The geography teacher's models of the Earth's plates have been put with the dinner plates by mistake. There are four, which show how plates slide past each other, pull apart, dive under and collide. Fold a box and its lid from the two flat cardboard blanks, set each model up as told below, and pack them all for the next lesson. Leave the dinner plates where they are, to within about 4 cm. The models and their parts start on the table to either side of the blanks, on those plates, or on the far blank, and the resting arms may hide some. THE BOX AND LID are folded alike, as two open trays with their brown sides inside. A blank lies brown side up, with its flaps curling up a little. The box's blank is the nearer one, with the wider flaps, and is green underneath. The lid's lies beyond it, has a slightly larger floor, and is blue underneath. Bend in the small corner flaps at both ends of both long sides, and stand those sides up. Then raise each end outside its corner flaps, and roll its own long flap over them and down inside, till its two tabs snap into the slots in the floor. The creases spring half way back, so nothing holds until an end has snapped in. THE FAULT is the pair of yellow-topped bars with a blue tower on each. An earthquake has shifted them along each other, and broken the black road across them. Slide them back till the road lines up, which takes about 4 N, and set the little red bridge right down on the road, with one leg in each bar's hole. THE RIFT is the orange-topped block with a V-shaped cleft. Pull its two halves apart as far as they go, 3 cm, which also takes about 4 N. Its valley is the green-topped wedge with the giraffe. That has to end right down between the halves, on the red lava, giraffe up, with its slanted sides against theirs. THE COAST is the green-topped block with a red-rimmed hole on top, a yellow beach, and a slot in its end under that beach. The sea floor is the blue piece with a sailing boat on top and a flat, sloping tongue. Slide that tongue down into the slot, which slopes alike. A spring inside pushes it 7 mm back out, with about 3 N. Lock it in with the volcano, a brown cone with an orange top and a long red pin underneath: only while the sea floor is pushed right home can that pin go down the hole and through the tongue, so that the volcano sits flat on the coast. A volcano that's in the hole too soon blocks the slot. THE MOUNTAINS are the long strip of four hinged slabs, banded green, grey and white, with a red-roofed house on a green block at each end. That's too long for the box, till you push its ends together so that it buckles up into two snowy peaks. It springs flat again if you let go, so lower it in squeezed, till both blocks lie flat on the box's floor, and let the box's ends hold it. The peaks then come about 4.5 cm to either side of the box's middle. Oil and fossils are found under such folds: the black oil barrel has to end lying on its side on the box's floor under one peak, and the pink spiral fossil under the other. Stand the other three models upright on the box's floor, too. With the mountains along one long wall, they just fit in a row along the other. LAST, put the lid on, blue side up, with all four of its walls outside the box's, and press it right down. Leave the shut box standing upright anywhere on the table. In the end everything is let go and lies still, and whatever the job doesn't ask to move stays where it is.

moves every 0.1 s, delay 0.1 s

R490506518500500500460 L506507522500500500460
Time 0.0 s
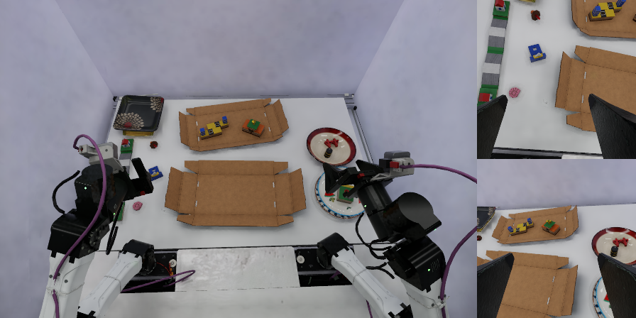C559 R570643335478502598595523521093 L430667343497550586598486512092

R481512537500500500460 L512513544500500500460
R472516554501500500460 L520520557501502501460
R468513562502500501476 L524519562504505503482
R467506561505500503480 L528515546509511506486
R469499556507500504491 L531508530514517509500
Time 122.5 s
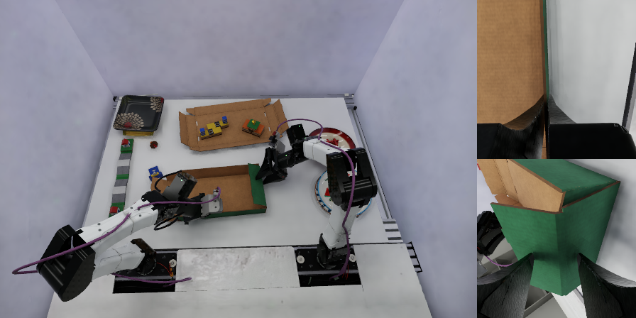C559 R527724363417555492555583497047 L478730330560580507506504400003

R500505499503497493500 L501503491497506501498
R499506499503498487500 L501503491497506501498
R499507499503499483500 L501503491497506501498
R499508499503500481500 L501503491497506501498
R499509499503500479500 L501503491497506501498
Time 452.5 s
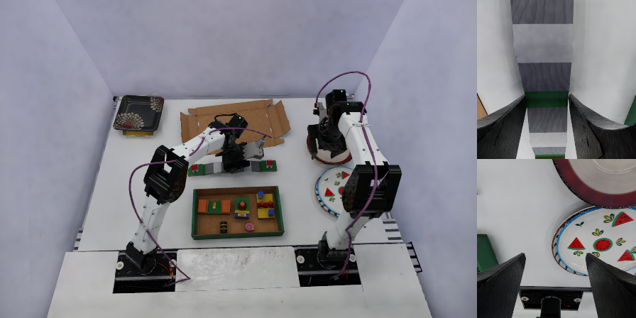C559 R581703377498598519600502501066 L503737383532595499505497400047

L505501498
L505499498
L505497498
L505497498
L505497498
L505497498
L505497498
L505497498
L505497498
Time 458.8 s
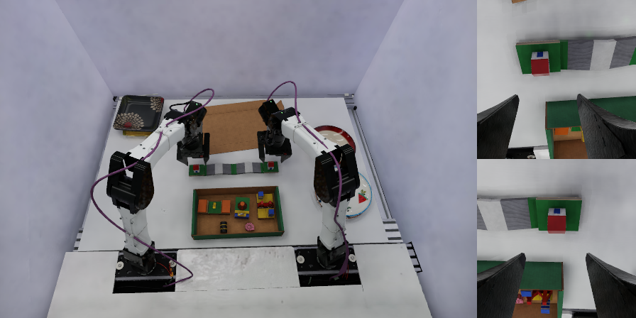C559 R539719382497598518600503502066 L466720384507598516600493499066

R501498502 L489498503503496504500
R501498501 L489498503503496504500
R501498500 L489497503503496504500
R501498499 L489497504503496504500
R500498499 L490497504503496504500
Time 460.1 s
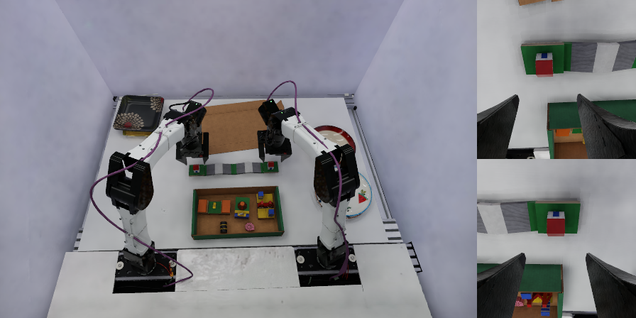C559 R539719383498598519600502501066 L465720384504598518600495501066

L495499501
R500506501500500500480 L495507502501498502480
R500515503500501500480 L494516503501498502480
R500522505500501500486 L494523504501498502485
R500528504 L494525505
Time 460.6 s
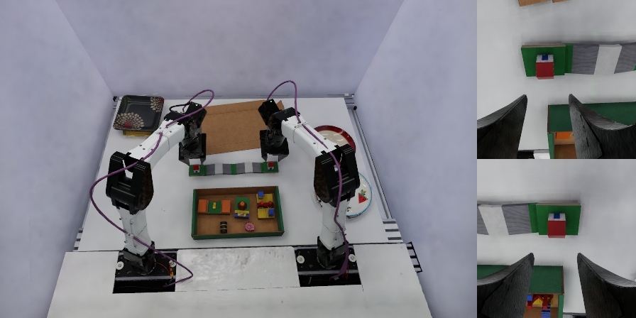C559 R538720383497598521600503501046 L464723383504598517600496501046

R500524503 L496518507
R501526503 L496519508
R501528502497500499500 L496520507
R502530501496500498500 L495521505
R502531500496500498500 L494522504498498502500
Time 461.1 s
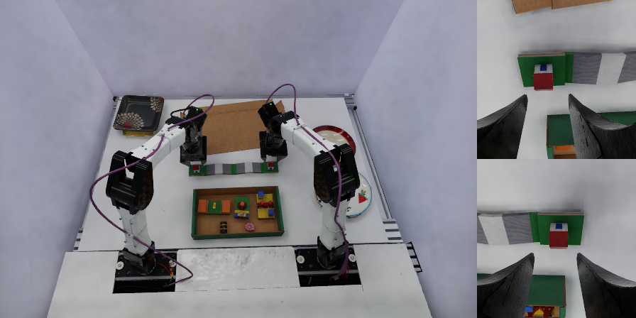C559 R538723385496597523600504501046 L465726385505598520600495501046

R503531499496500498500 L494522504498498503500
R503531498495500498500 L494524503497498503500
R503528498495500498500 L494524501497498503500
R503528499495500498500 L494525501496498503500
R503529498495500498500 L494525501497498503500
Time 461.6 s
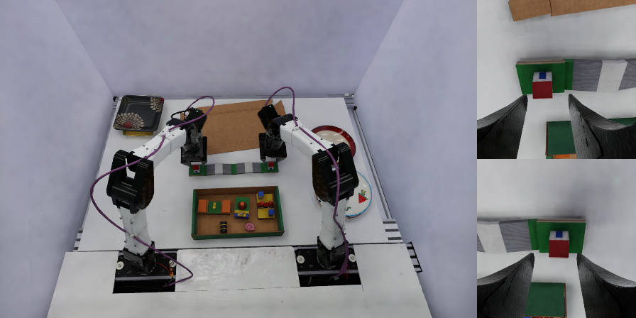C559 R538726386496597524600504501046 L465729386505598521600495501046

R503528497495500498500 L494523502497498503500
R503526496495500498500 L493521500497498503500
R503523496495500498500 L493518500497498503500
R503521496495500498500 L493517500497498503500
R503521496495500498500 L493516500497498503500
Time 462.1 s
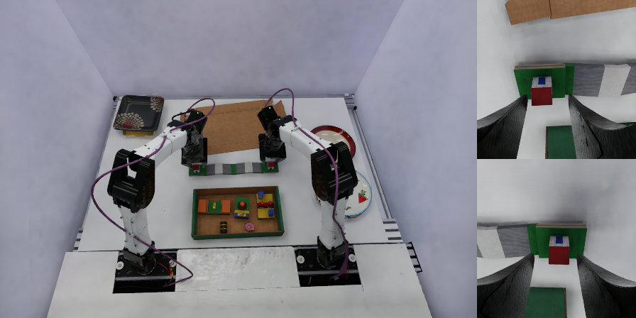C559 R538728386496597524600504501046 L465731386505598522600494501046

R503521495495500498500 L493516500497498503500
R504521495495500498500 L493516499496498503500
R504521495495500497500 L493516499496498503500
R504521495495500497500 L493516499496498503500
R503520495495500498500 L493516499496498503500
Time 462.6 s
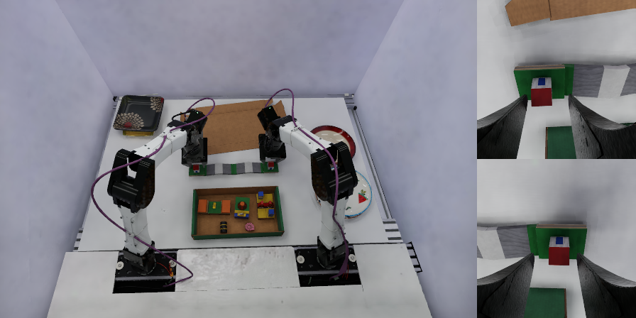C559 R538728386496597524600504500046 L465731386505597522600494501046

R503520495495500498500 L493516499496499503500
R503520495495500498500 L493516499496499503500
R503521495495500498500 L493514499497499503500
R503521495495500498500 L495510499498499502500
R503520495494500498500 L495508499498499502500
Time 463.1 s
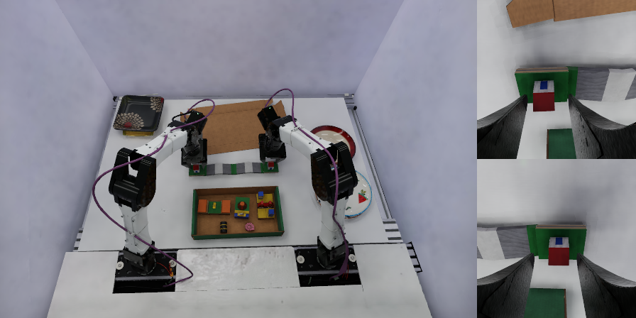C559 R538728386496597524600504500046 L465733386504598520600495502046

R503520495494500498500 L495508499498499502500
R503520495494500498500 L496508499498499502500
R503520495494500498500 L496508499498499502500
R503520495495500498500 L496508499498499502500
R503519495495500498500 L496508499498499502500
R503517495495500498500 L496508499498499502500
R502514496496500498500 L496508499
R502513496496500499500 L496507499
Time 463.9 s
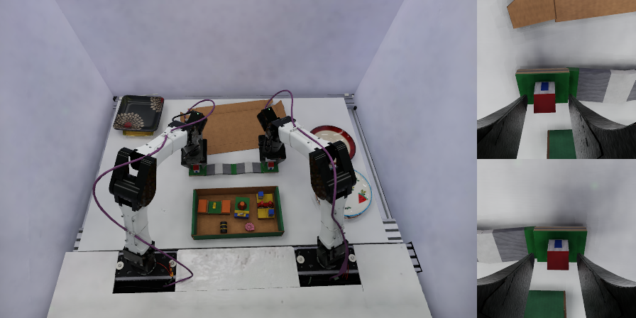C559 R538730386497597523600503500046 L464734386503598519600496502046

R502513496496500499500 L498504499
R502512496497500499500 L499501499
R502512496497500499500
R502512496497500499500
R502512496496500499460 L499501499500500500460
R502512496497500499460 L499501499500500500460
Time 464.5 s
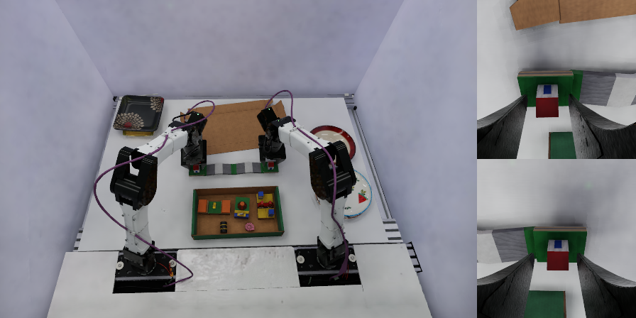C559 R538730386497597522600503500035 L464735386503598519600497503034

R502512496497500499466 L499501499500500500467
R500511496497500500479 L500501500500500500479
R501511496497500500479 L500501500500500500479
R500511496497500500479 L500501500500500500479
R500511496497500500490
R500511496497500500490
R500511496497500500490
R500511496497500500490
R500511496497500500490
R500511496497500500490
R500511496497500500490
R500511496497500500490
R501511496497500500514
R500511496497500500509
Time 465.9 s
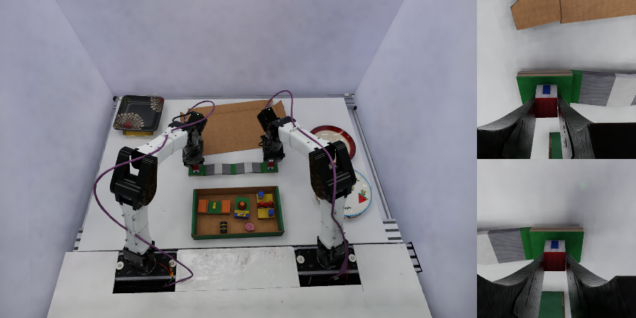C559 R538730386497597522600503500022 L463735386503598519600497503022

R500511496497500500509
R500510497497500500500
R500509497497500500500
R500509497497500500500
R500509497497500500500
R500509497
R500509497
R500508497
R499505498
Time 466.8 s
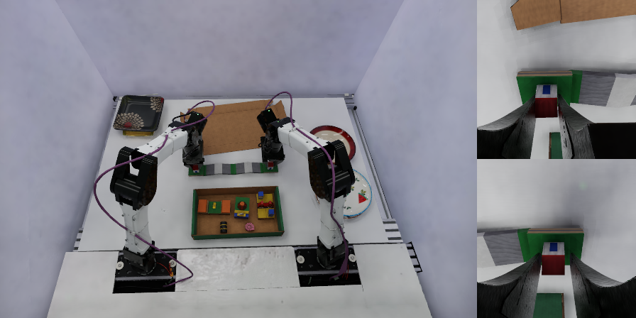C559 R539732385498598521600502500031 L463735386503598519600497503022

R499501498
hold
hold
hold
hold
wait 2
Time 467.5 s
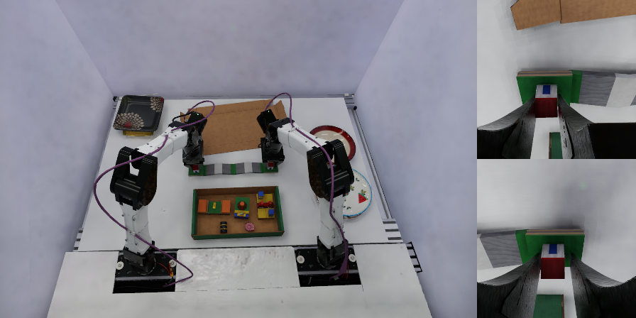C559 R539733385498598519600502500031 L463735386503598519600497503022

hold
R500499501500500500469
R500499501500500500469
R500499501500500500480
R500499501500500500479
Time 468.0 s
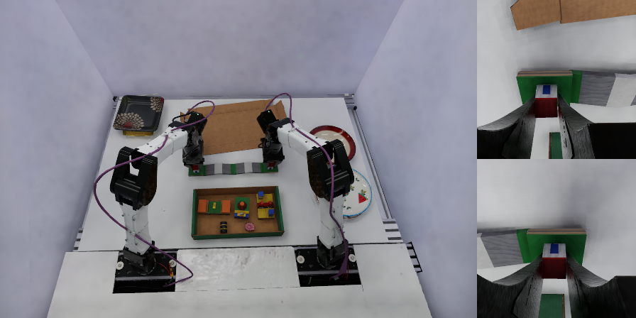C559 R538733385498598519600502500022 L463735386503598519600497503022

R500499501500500500479
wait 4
R498496500 L503496500
R495492499 L505492501
R491491498501499500490 L509489501500501499490
R488489497501499501490 L511487502
R483489498501500502490 L516487503500500498490
R477489498501500503490 L522487503500500497490
R473489499501499504490 L526487503501500495490
R470489501501499505490 L529487504501499494490
R468491501502499506490 L531488504502499492490
R469492501502499506490 L531488505502499491490
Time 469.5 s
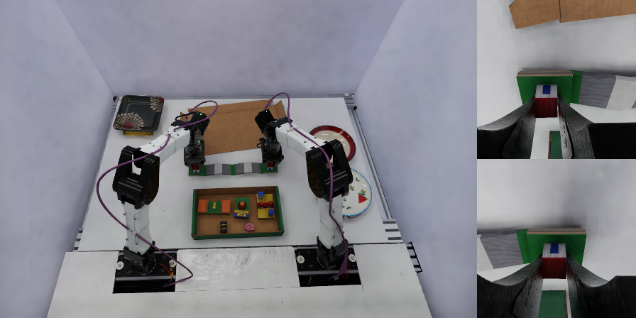C559 R537732384500598518600500500022 L464735386498598517600501502022

R469492501502499507490 L534488505502499490490
R468491502502499508490 L536488505502499489490
R468491502502499508490 L537488506502499489490
R467491502502499508490 L538488506502499489490
R469491502502499508490 L535488506502499489490
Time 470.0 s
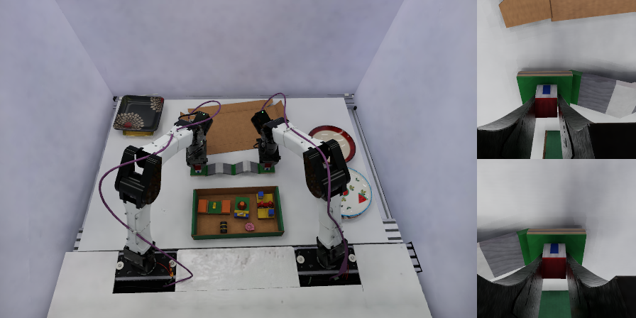C559 R534733384499598518600501499022 L466735386498598517600501502022

R472491502502499508490 L533488505502499489490
R474491502502499507490 L530488505502499489490
R476491502502499507490 L528488505502499489490
R477491503502499507490 L527488506502499490490
R478491503502499506490 L526488506502499490490
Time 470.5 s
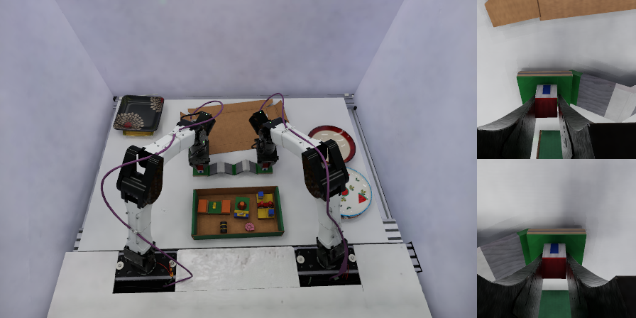C559 R533733383498598518600502499022 L468735386499599517600500502022

R478491503502499506490 L525488506502499490490
R479491503502499506490 L525488506502499490490
R479491503502499506490 L525488506502499490490
R479491503502499506490 L525488506502499490490
R479491503502499506490 L525487507502499490490
R480491503503499506490 L522488506502499491490
R480491503502499506490 L516490505502499493490
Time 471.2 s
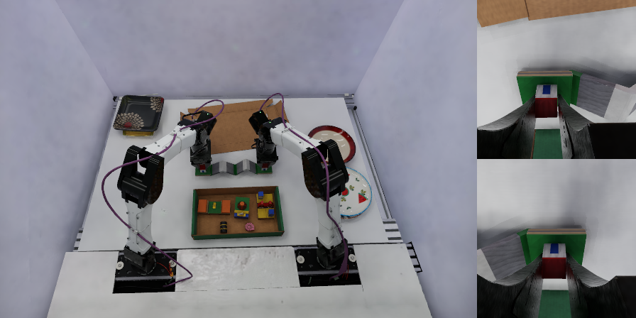C559 R532733383497598518600503499022 L472733386504598517600495502022

R480491503502499505490 L510493504502499496490
R480491503502499505490 L508493504502499497490
R480491503503499505490 L508493504502499497490
R481491503503499505490 L507493505502499497490
R481491503502499505490 L507493505502499497490
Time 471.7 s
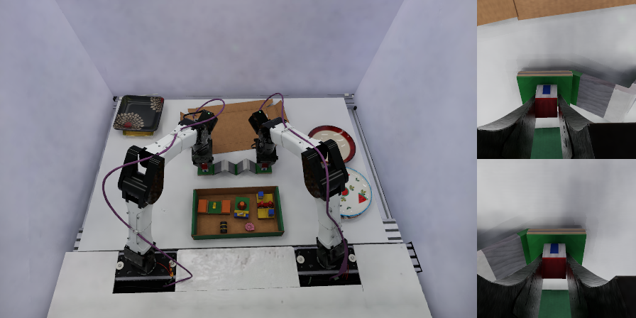C559 R532733383497598518600503499022 L473733386506598517600494502022

R481491503502499505490 L507493505502499497490
R481491503502499505490 L507494505502499497490
R481492503503499505490 L506494505502499497490
R481492503503499505490 L506494505502499497490
R482492503502499505490 L506494505502499497490
R484493503502499505490 L506494505502499497490
R484493503502499505490 L506494505502499497490
R486494503502499504490 L505494504502499498490
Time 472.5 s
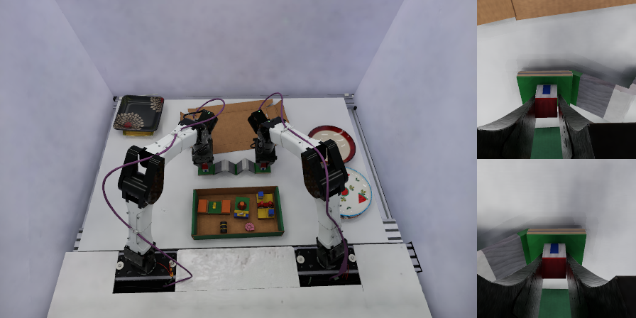C559 R531732383496598518600504499022 L473733386506598517600493502022

R486494503502499504490 L504495504
R486494503502499504490 L503495504
R486494502502499504490 L503496503
R486494502502499504490 L502496503
R487495502502499504490 L502497503
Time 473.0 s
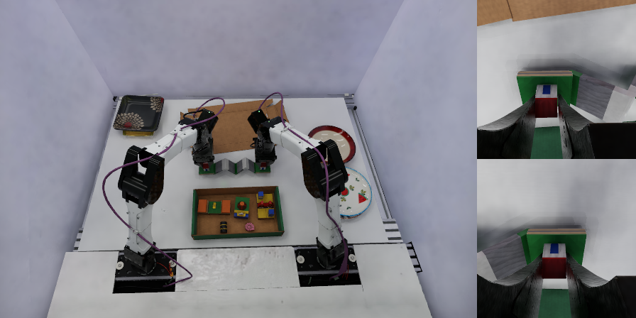C559 R530732384496598518600504499022 L474732387507598518600492502022

R487495502502499504490 L502497503
R488495502502499504490 L501497503
R488495501502499504490 L501497502
R488495501502499503490 L501498502
R488495501502499503490 L501498502
R488481501502499503490 L501484502
R489467501502499503490 L500470502
R490454500501499503490 L500457501
R491448498501499503490 L499451498
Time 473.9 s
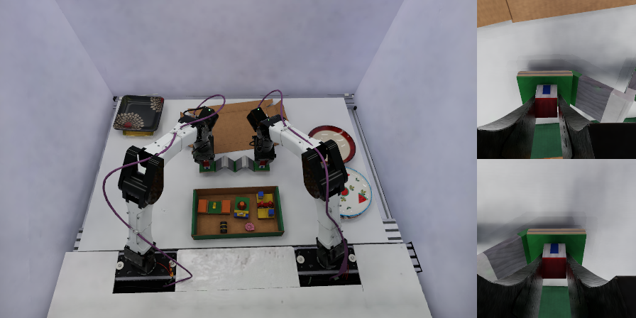C559 R529728385495598519600505499022 L475728388508598519600492502022

R493447494500499503490 L498450495
R494446492500499503490 L498449493
R495451484500499503490 L499453486
R495455477500499503490 L500459479
R496467463500500503490 L501470465
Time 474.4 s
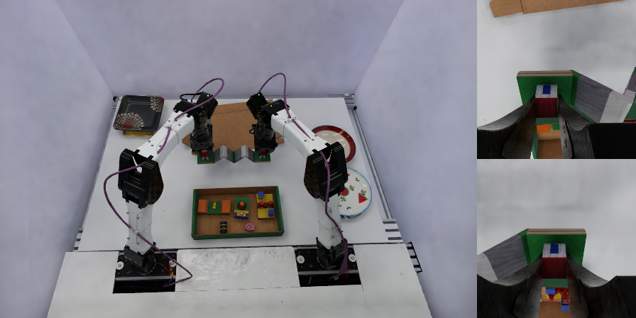C559 R529713385496598519600504500022 L475713388506598518600493503022

R496471452501500503490 L501474453
R496476460502500504490 L500478461
R496482458502500504490 L500484459
R496489460502500504490 L500491461
R495495464502500503490 L500498465
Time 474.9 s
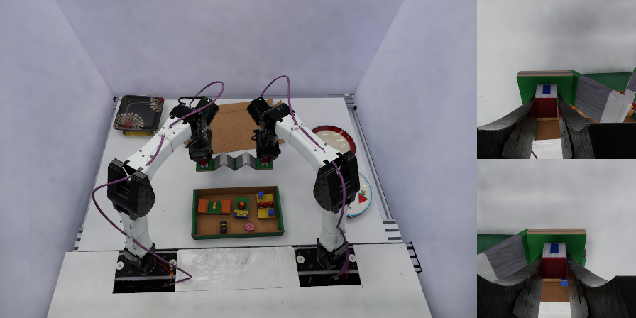C559 R529707371495598517600505500022 L475707373507598517600492503022

R496493461502500503490 L500497463
R496491462504500504490 L500494464504500499490
R496493467504500504490 L500495468504500498490
R497492464504500504490 L500495465504500499490
R497493464505500504490 L501495465504500499490
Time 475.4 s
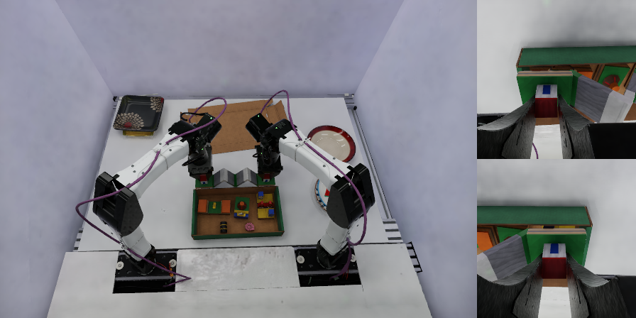C559 R530706356496599516600504500022 L476707359507599516600492503022

R497496468504500503490 L500498470503500499490
R497496465504500503490 L500498466503500499490
R496496464504500504490 L500498464503500499490
R496498468503499504490 L499500468503499499490
R497497465503500504490 L500499465503499499490
